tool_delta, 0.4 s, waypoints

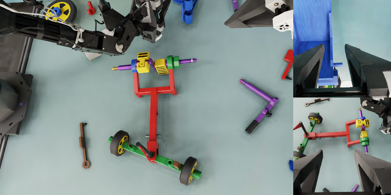R 27 318 244, -77 63 8, 10 0 99, 39. L -120 621 535, 55 28 79, 13 -96 24, 25. Camera 707, -25 89 37, 96 27 0

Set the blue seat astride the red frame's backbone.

R500500500500500500500 L500494517500500500499
